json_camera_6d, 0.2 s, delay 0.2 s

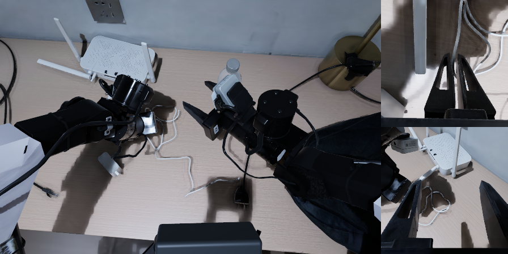R 17 -63 538, -70 -53 49, 69 -67 26, 60. L -125 -3 679, 9 0 100, 98 -17 -9, 4. Camera 687, 0 -37 -93
{"right": {"position": [0.017, -0.063, 0.538], "rotation": [-0.189, -0.517, -0.835, 0.692, -0.674, 0.260], "gripper": 0.060}, "left": {"position": [-0.125, -0.003, 0.679], "rotation": [-0.170, -0.985, 0.013, 0.981, -0.171, -0.091], "gripper": 0.004}}

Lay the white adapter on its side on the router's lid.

{"right": {"position": [0.017, -0.063, 0.538], "rotation": [-0.189, -0.517, -0.835, 0.692, -0.673, 0.260], "gripper": 0.060}, "left": {"position": [-0.128, -0.003, 0.680], "rotation": [-0.168, -0.986, 0.016, 0.982, -0.169, -0.087], "gripper": 0.000}}
